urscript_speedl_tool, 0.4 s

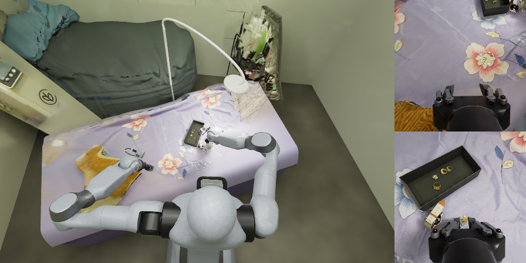R 95 1380 751, -5 92 40, 82 -19 54, 19. L -307 1323 522, 17 93 34, 89 0 -45, 61. Camera 1439, 0 86 51, 100 -1 0

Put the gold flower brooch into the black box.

speedl(in_tool([0.117, -0.003, -0.037, 0.02, 0.34, -0.29]), a=5) # right
rq_move(209) # right
speedl(in_tool([0.000, 0.000, 0.000, 0.00, 0.00, 0.00]), a=5) # left
rq_move(78) # left
